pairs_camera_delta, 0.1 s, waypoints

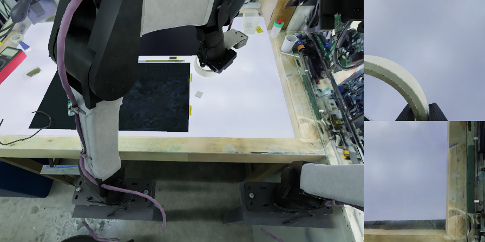R 301 -182 374, 4 2 100, 100 1 -4, 90. L 112 -161 597, 29 28 91, 63 67 -40, 9. Camera 549, -4 -49 -87

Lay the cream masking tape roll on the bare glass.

R: position x=+0 y=+0 z=+0 | L: position x=+31 y=+11 z=-8 rotation rx=+0.1 ry=+1.8 rz=+3.3 grip=-9
